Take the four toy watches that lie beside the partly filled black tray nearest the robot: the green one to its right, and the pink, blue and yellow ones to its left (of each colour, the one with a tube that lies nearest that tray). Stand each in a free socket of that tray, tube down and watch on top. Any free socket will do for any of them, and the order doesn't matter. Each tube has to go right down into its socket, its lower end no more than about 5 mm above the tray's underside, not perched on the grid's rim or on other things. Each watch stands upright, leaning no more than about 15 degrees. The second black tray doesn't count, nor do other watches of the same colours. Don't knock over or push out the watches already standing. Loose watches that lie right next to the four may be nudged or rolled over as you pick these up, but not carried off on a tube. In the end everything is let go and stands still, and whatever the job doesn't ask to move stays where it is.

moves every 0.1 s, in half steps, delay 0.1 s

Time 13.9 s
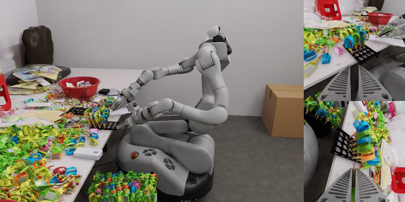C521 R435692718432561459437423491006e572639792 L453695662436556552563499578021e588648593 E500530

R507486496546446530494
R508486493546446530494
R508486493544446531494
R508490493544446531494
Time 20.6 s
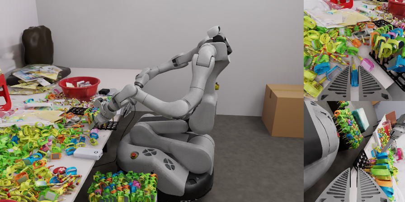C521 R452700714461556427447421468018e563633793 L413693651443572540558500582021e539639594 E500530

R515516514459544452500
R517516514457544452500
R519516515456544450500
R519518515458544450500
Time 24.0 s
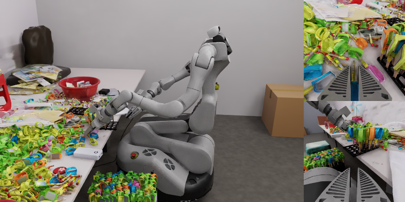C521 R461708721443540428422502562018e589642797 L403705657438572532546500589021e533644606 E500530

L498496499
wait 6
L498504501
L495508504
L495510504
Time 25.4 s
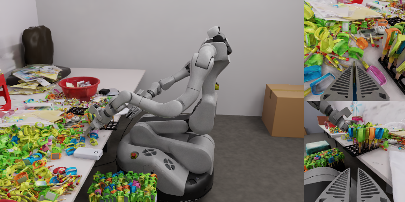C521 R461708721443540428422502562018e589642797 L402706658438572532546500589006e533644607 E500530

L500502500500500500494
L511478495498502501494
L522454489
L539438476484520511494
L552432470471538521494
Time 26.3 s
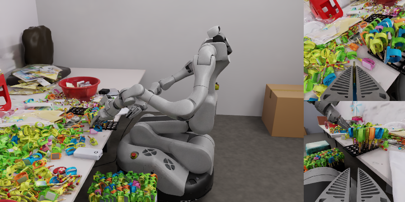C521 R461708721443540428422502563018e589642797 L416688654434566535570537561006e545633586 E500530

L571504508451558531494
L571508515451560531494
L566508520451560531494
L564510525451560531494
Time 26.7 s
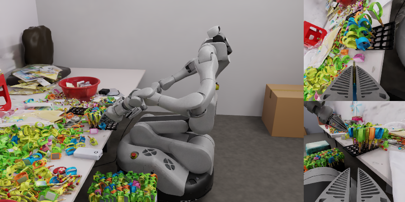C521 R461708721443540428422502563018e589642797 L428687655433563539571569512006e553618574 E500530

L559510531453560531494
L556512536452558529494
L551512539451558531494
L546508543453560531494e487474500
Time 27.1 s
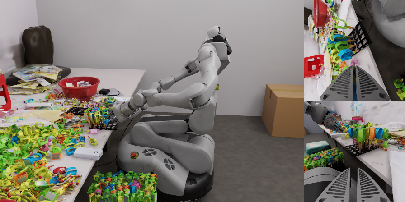C521 R461708721443540428422502563018e589642797 L437687661435561545547579460006e552605570 E500530

L543510548453558531494e487486504
L534506546455556532494
L530500554455558532494
L527502555453558532494e456470515
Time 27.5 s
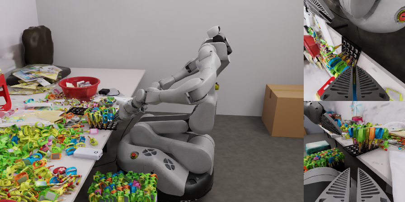C521 R461708721443540428422502563018e589642797 L445689670440563550505565424006e548599571 E500530

L519494559452558535494e461494516
L511484566456556536494
L502474572459556537494
L502476579458554535494
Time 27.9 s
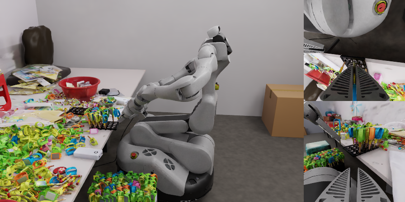C521 R461708721443540428422502563018e589642797 L453693681447568551458531415006e539598575 E500530

L496478587467546530494e457582538
L490482593474538526494e451582548
L485504575487520512494
L463504559498508507494
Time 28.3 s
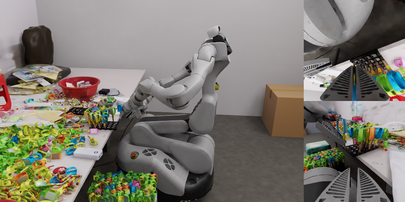C521 R461708721443540428422502563018e589642797 L453694695450571550431502428006e531612582 E500530

L465516531
L482522518
L492516507
L497502503
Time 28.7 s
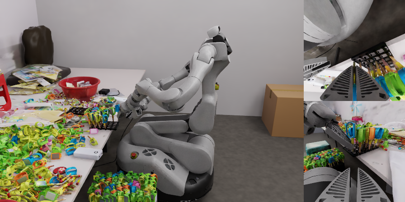C521 R461708721443540428422502563018e589642797 L449698701450570550429500430006e527618587 E500530

hold
hold
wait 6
L500506500
L500512500
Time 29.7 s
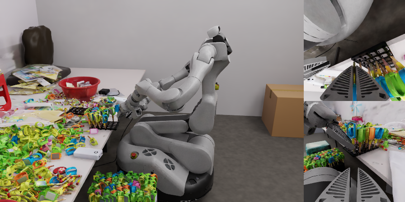C521 R461708721443540428422502563018e589642797 L448698702450570551429500429006e527618587 E500530

L500514500
L500512500
L500510500
L500510500
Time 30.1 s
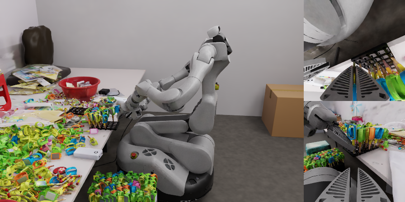C521 R461708721443540428422502563018e589642797 L448699702449570551429500429006e527619588 E500530

L500508500
L500508500
L500508500
L502508501
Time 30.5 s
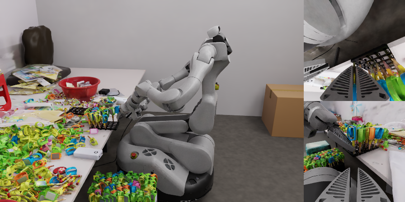C521 R461708721443540428422502563018e589642797 L448700702449570551429500429006e527619588 E500530

L501510502
L500510500
L500512500
L500514500
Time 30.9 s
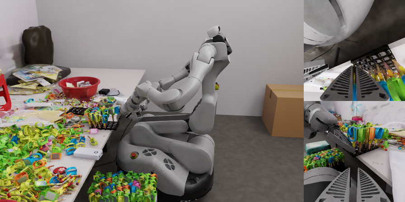C521 R461708721443540428422502563018e589642797 L448701702449570551429500429006e527619588 E500530

L500512500
L500512500
L500508500
L502506499
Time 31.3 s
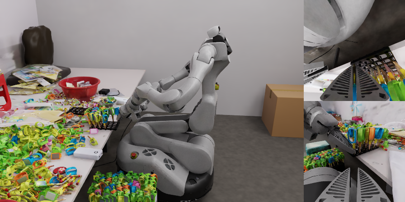C521 R461708721443540428422502563018e589642797 L448703702449570551429500429006e527620588 E500530

L502504499
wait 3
L500502500500500500514
L500502500500500500514
L502502499500500500512
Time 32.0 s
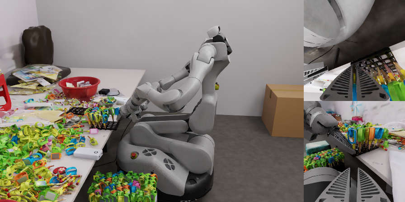C521 R461708721443540428422502563018e589642797 L448703702449570551429500429012e527620588 E500530

hold
L518496482
L532490468
L537478441507486488500
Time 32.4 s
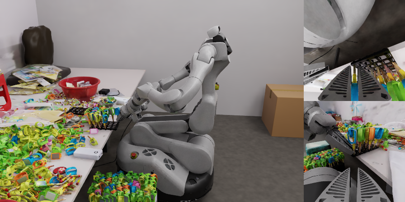C521 R461708721443540428422502563018e589642797 L450702700449569551429500429018e529618586 E500530

L534466423516470477500
L512480413524458468500
L499500411528452461500
L485508413529446458500e543488477
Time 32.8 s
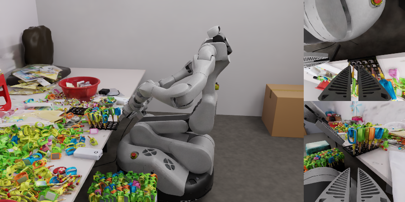C521 R461708721443540428422502563018e589642797 L453694687451570551449524418018e537608577 E500530

L485510419529444456500e545516483
L497518432532446453500
L490512436535446454500
L484508438535444456500e534534494
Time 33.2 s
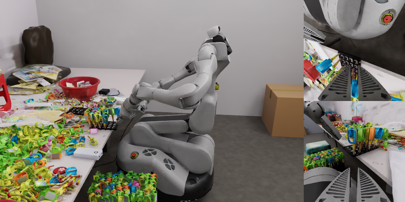C521 R461708721443540428422502563018e589642797 L449693673453573550495554416018e544608574 E500530

L482508439533442457500e530538497
L484506444535444454500
L478502446535444456500
L472498446533444457500
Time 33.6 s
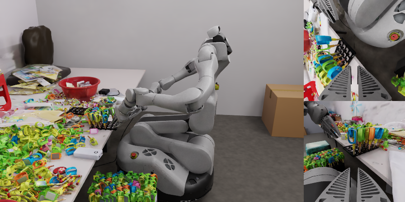C521 R461708721443540428422502563018e589642797 L445693662457575551545566440018e550613573 E500530

L472498448533444457500
L466492448536442458500
L466494449535442456500
L463494451535444456500
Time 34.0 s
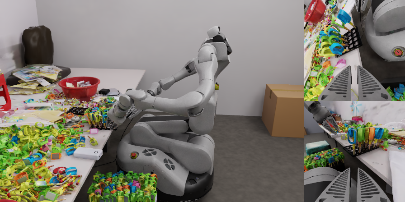C521 R461708721443540428422502563018e589642797 L440692652460575552581556482018e551619574 E500530

L455486453536444458500
L448486451536444460500e469496509
L444484450534446461500e459486510
L436488444527452465500
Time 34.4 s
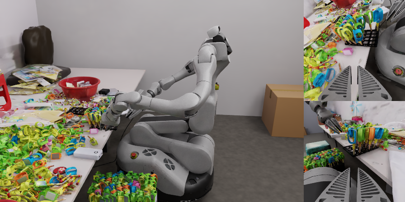C521 R461708721443540428422502563018e589642797 L431691642461573556592527529018e547621577 E500530

L433486451526458469500
L442498480521470479500
L452510506514480485500e454492522
L475504514508490493500e474490510
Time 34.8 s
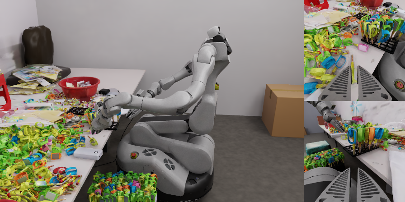C521 R461708721443540428422502563018e589642797 L420693635461573557584502554018e538620581 E500530

L482488497
L496492499
L499496502
L498496501
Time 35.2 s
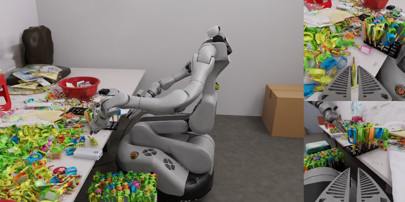C521 R461708721443540428422502563018e589642797 L418693635461572557582500557018e535619582 E500530

L499496502
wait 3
L488508516
L476518532
L470524534
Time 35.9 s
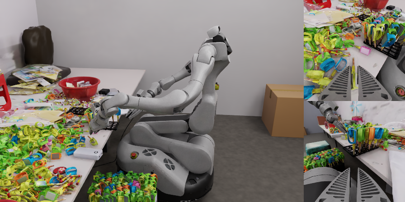C521 R461708721443540428422502563018e589642797 L417694638461572557582500557018e534620583 E500530

L471522529
L478524523
L484526517501498502500
L489524514
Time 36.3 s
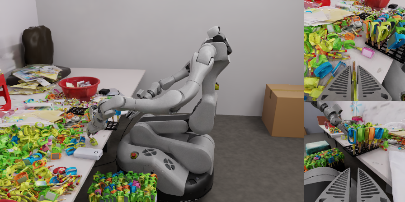C521 R461708721443540428422502563018e589642797 L412699643460572557582500557018e529622588 E500530

L493524512e488500510
L492518509e489496505
L490508503
L494502502
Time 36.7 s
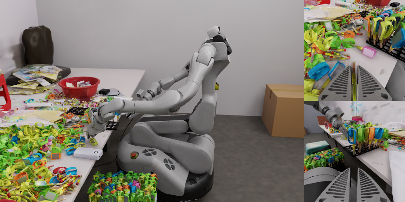C521 R461708721443540428422502563018e589642797 L411704645460572557582500558018e528623589 E500530

hold
hold
hold
L499504502
L497508505
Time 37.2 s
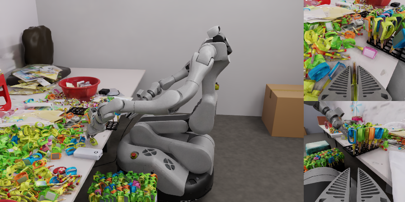C521 R461708721443540428422502563018e589642797 L410704645460572557582500558018e527623590 E500530

L497508503
L497508503
L498506501500500500481
L498504501500500500481
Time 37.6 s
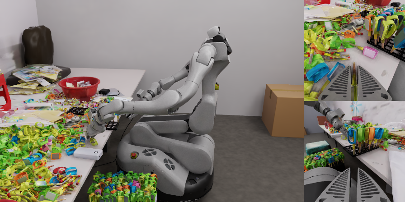C521 R461708721443540428422502563018e589642797 L410705646460572557582500558013e526623591 E500530

L499502498500500500494
L500502500500500500494
L507476494498502501494
L513450486
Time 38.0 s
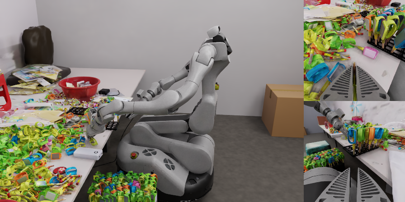C521 R461708721443540428422502563018e589642797 L410704646460572557582500558007e527623590 E500530

L534434496487520514494
L556436513474536526494
L568458526466550535494
L567478528464556540494
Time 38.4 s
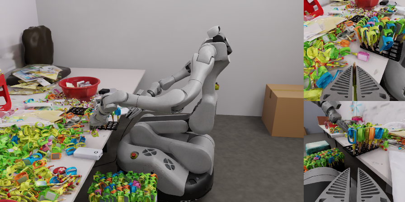C521 R461708721443540428422502563018e589642797 L416691648459572556589518542007e533618583 E500530

L561486530462558542494
L557490531462556542494
L555494532462556540494
L555496532462558540494
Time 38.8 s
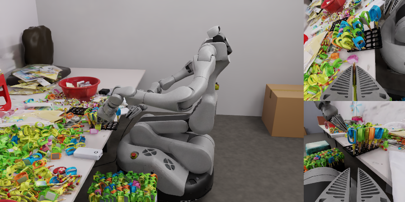C521 R461708721443540428422502563018e589642797 L427687654458574553586551497007e540611576 E500530

L551494531462560542494
L553498530462558542494
L553500530462558540494e520492490
L555506532461558539494e521508492
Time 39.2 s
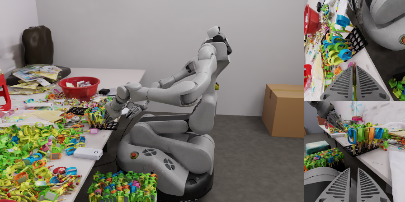C521 R461708721443540428422502563018e589642797 L435685659455575549555567450007e543603573 E500530

L554506536466558539494
L554504536466558539494
L558510533464558540494e519506494
L558510535464558540494e522520496
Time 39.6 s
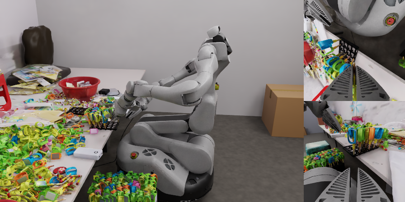C521 R461708721443540428422502563018e589642797 L444685665452574548507558419007e546602572 E500530

L561512545465556537494
L558512548466556539494
L544514556466556539494e491508505
L534520565465554537494e473516514
